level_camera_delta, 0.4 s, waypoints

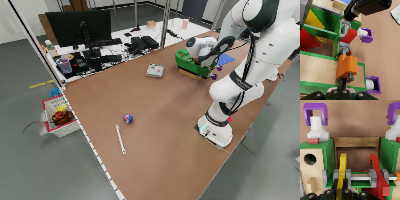R 594 561 1076, -11 99 9, -58 2 -82, 10. L 504 584 952, 64 67 37, 74 -42 -52, 0. Camera 752, 5 74 67, 100 -7 0

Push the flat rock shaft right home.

R500500500500500500490 L509500513500500500501
